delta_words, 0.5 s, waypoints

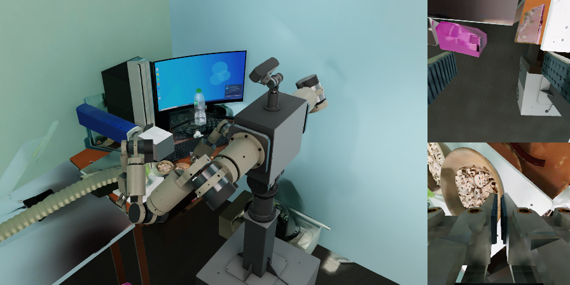R -116 1210 1535, -51 86 3, 86 51 -5, 3. L -351 1138 1181, -3 100 2, 57 1 82, 76. Camera 1271, 0 56 83, 100 0 0

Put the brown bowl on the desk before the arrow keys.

R right 134 up 2 away 134 cw 27 close 3
